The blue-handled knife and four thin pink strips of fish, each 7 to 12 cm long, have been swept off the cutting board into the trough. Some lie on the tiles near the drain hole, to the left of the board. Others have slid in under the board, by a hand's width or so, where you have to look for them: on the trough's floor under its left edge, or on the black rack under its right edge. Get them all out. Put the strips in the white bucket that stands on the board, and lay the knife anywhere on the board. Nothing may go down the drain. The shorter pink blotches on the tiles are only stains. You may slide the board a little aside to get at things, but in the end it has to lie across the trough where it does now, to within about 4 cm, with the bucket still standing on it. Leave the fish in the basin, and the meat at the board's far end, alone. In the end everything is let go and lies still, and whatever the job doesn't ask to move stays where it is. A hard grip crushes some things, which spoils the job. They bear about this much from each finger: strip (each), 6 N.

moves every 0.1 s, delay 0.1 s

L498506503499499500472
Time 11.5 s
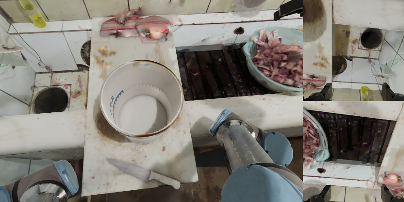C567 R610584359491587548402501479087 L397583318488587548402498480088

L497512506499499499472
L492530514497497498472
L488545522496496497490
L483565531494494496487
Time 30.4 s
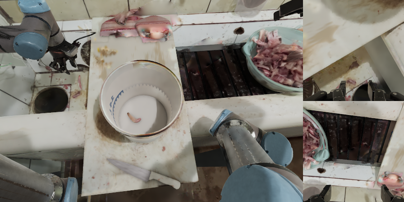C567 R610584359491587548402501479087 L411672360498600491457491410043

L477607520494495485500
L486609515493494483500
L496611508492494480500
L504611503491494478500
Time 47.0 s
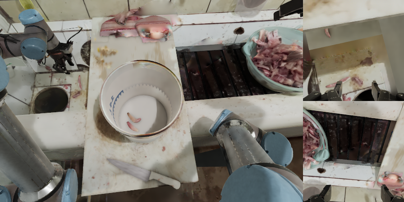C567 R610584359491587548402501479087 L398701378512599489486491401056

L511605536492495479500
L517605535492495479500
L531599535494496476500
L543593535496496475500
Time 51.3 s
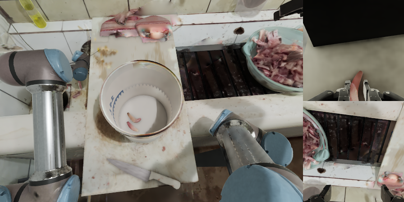C567 R610584359491587548402501479087 L455755398571570491487501401026

L473472504
L469472505
L472476505
L476481504
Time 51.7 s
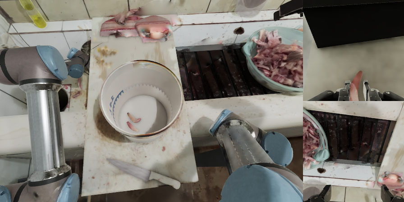C567 R610584359491587548402501479087 L449750398571570491487501401026

L484487503
L489491503
L493494502
L496496502
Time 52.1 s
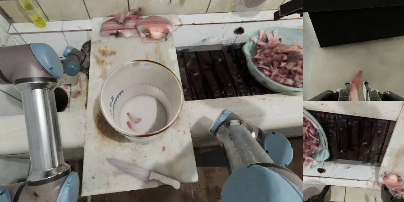C567 R610584359491587548402501479087 L446747399571570491487501401026

L497496502
L497497502
L498497502
L498498501
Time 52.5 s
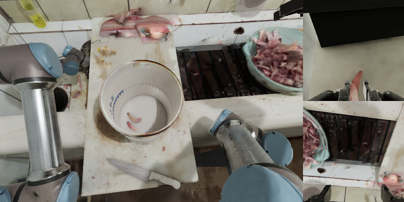C567 R610584359491587548402501479087 L445746399571570491487501401026

hold
hold
hold
hold
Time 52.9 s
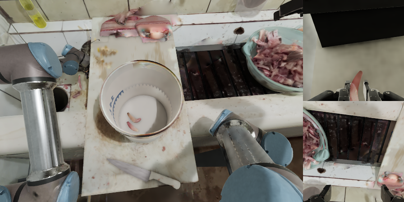C567 R610584359491587548402501479087 L445746399571570491487501401026

hold
L495500497
L489499494
L471494485498500500500
L456489477497501500500
L440476468496502503500
L429464461495503506500
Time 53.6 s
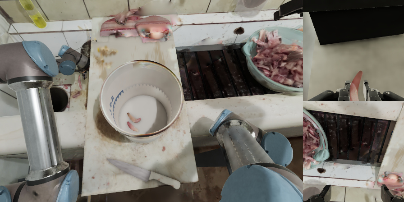C567 R610584359491587548402501479087 L437744395570570490487499401026

L429446458496505512500
L433432457496506516500
L442419458497508521500
L450410461498509524500
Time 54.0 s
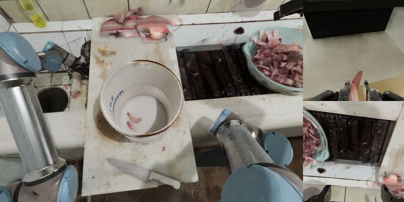C567 R610584359491587548402501479087 L421731386562577485483494402026

L459403462499509526500
L465399463499509526500
L476397461499508525500
L485396460499508523500
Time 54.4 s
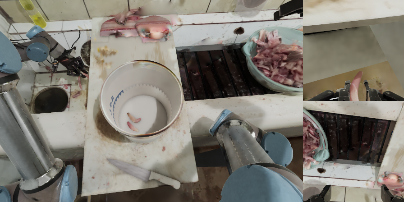C567 R610584359491587548402501479087 L411707377543588480477489403026

L498396458500506520500
L508397457500505517500
L521399456500504512500
L531402455500503509500
